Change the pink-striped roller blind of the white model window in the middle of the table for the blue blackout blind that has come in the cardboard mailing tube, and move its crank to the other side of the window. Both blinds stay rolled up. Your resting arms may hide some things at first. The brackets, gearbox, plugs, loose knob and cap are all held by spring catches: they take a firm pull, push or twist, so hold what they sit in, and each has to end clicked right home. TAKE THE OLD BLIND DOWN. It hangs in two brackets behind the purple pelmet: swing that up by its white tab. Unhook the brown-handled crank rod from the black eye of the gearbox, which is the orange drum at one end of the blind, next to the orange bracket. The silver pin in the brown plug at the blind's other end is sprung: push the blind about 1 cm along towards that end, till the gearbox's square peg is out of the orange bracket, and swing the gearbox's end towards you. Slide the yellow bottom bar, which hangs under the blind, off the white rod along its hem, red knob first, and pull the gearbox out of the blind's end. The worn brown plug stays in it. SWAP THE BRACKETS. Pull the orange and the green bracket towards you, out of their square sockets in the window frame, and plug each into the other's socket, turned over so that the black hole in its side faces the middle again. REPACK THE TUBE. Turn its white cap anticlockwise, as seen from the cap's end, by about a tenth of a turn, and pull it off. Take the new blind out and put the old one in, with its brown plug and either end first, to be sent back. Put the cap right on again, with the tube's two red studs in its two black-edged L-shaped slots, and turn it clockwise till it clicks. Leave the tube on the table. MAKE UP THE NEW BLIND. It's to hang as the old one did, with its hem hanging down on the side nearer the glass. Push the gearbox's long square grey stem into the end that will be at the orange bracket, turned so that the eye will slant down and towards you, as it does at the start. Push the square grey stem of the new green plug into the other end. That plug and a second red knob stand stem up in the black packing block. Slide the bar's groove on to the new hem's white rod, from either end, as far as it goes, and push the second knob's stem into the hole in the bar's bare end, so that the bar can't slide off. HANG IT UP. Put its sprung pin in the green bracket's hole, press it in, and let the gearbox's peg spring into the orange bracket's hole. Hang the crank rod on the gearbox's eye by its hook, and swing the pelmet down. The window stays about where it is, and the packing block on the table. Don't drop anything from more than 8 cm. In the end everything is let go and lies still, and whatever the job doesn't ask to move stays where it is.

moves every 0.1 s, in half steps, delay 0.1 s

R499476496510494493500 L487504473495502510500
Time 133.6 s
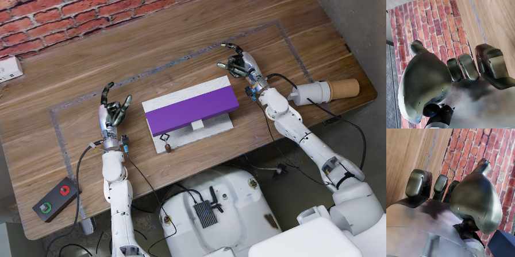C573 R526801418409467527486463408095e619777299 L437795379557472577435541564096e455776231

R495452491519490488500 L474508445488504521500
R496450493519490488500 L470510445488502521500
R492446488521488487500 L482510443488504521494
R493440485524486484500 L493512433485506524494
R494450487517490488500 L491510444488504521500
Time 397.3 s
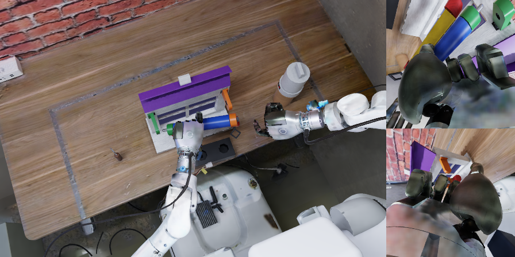C573 R560769347484588544594500534060e667731287 L503782344512584553483449585038e448770211

L504502505509498522490
L501504510507498517490
L496502514509496516490
L498502513508498512490
L501502508504500507490
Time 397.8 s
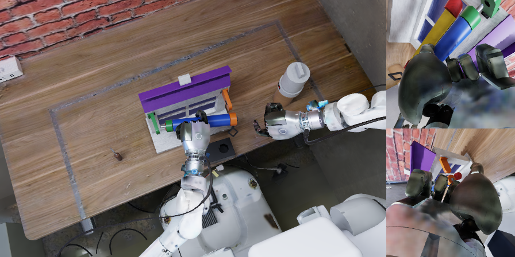C573 R560769347484588544594500534060e667731287 L503783346495580560492440580038e451773213

Re505490494 L497498505
Re505490494 L499494503
L498494501
L498494501
L499494503
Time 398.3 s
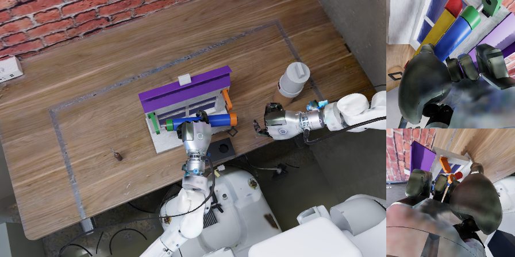C573 R560769347484588544594500534060e668730287 L503783346493580560493439579038e452774213

L498494501
L498496501
hold
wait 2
L496498499499498498490
L492496501499496496490
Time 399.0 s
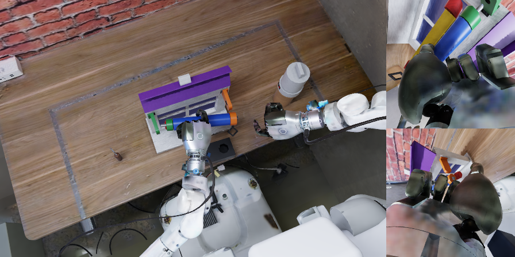C573 R560769347484588544594500534060e668730287 L503782346493579561493439579038e452774213

L487500500
L484502501499496498490
L483502499
L483502499500496500490
L481504500
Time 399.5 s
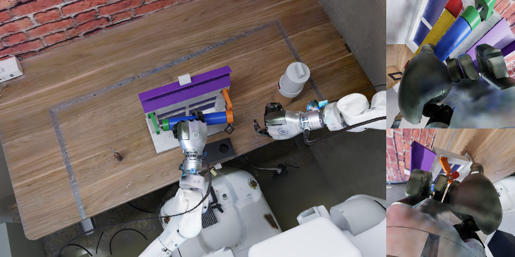C573 R560769347484588544594500534060e668730287 L499782347492579561489439578038e452773213

L483504499498496501490
L482504504498492501490
L482502508500488500490
L485504507500490500490
L492504509499488498490
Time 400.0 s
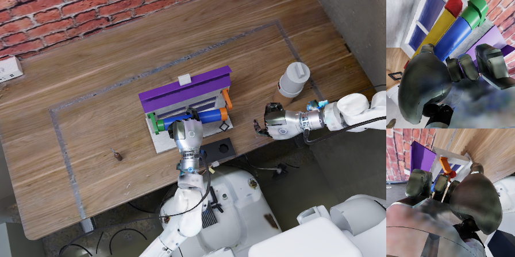C573 R560769347484588544594500534060e668730287 L495782347488579560485439578038e454775213

L492504513497482499490
L492504515497480499490
L493504517499482498490
L502504512499490498490
L509504508
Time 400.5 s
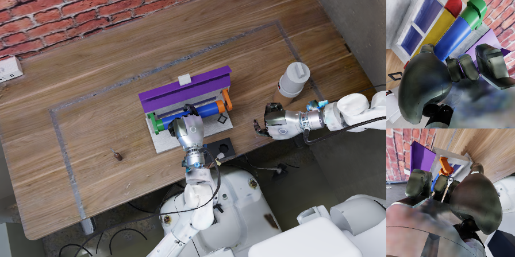C573 R560769347484588544594500534060e668730287 L494782351480579558475439575038e463780218

L509504503
L512504505
L514504504
L512504505
L507504502
